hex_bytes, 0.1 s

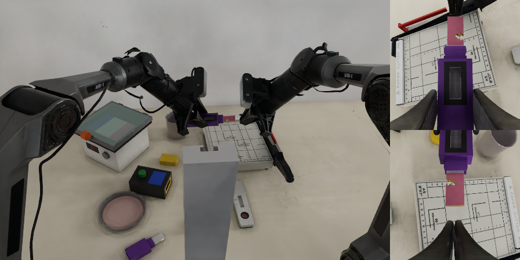R 131 465 634, -48 83 30, 4 -32 95, 0. L 19 463 638, 61 76 24, -4 33 -94, 31. Camera 603, 0 62 79, 100 0 0

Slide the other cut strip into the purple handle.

800800800800800800FFF800800800800800800FFF
